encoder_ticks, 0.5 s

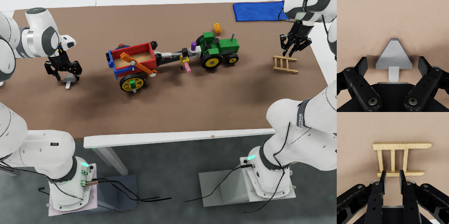R joints -58 4 38 -128 -4 122 -3, 454 -583 74, -18 4 -98, -24 -97 0, 25. L joints -8 -1 5 -144 2 133 4, 408 449 8, -19 1 -98, -5 -100 0, 86. Camera -235 17 914, 44 -3 -90, -6 -100 0
1386,2093,2479,591,2006,3434,2018,25,1954,2034,2103,408,2070,3561,2093,86

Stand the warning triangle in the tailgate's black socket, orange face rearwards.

1386,2093,2479,591,2006,3434,2018,26,1950,2026,2106,404,2065,3560,2104,86
